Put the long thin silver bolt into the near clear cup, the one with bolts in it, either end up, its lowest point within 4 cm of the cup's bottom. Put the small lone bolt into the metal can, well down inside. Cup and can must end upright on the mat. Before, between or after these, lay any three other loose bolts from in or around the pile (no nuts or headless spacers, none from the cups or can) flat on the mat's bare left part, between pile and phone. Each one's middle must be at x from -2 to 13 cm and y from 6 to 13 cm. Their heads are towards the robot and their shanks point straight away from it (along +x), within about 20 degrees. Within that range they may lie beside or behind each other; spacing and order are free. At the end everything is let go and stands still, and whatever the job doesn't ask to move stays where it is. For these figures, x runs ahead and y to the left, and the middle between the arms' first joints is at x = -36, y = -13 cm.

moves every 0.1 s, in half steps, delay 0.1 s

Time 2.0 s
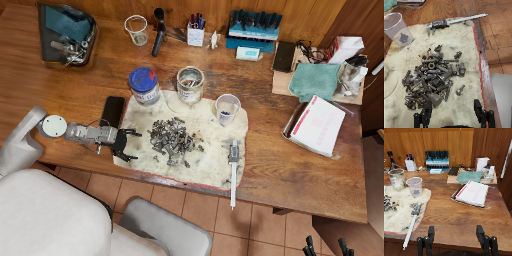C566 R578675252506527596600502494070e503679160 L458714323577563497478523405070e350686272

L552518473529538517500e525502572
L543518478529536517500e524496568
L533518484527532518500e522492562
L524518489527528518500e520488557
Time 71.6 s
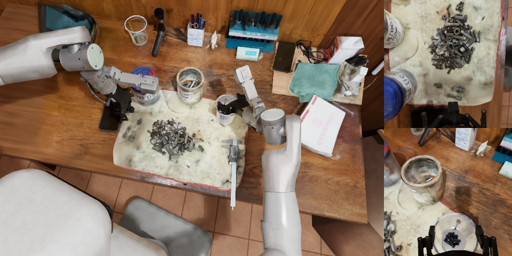C566 R530704365467564569590500543069e550677243 L451694348526597496486500401000e365610320

R500494500
R500494500
R501496502
hold
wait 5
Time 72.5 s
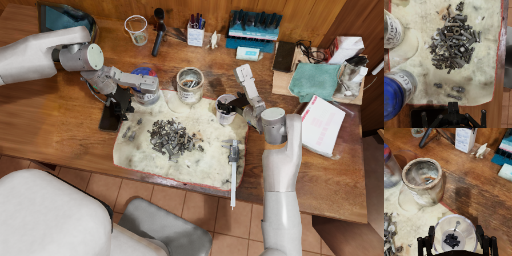C566 R530703365467564569590500543069e550677243 L451694348526597496486500401000e365610320

hold
L500500500500500500540
L500500500500500500540
L500500500500500500540
L500500500500500500540
L500500500500500500528
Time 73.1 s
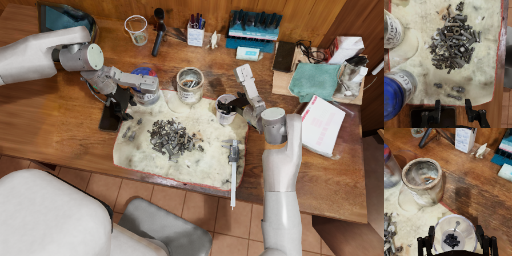C566 R530703365467564569590500543069e550677243 L451694348526597496486500401048e365610320

L500500500500500500515
hold
hold
hold
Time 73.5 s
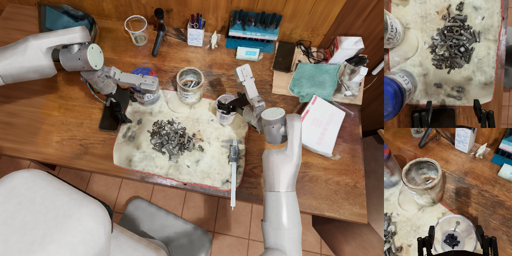C566 R530703365467564569590500543069e550677243 L451694348526597496486500401069e365610320

hold
hold
hold
hold
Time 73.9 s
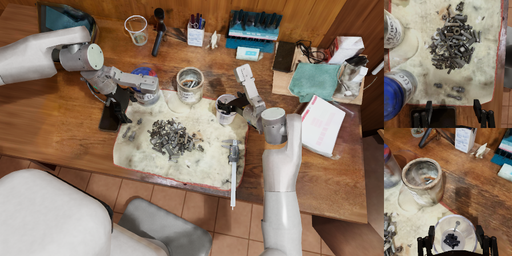C566 R530703365467564569590500543069e550677243 L451694348526597496486500401069e365610320

hold
hold
hold
hold
